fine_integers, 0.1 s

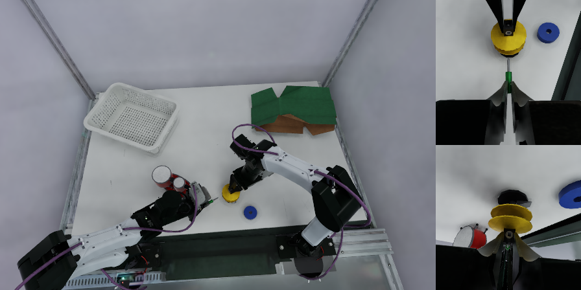R 206 -66 72, -10 21 -97, -89 -45 -1, 17. L 159 35 82, 39 -83 -41, -91 -42 0, 9. Camera -85 13 959, 48 -3 -88, -6 -100 0
20616,-6553,7216,-25508,15702,2939,1699,15894,3535,8230,18881,-12009,12241,894

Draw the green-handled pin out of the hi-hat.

20556,-6720,7544,-25612,15846,2857,32,15686,3654,7892,18976,-12039,12122,0
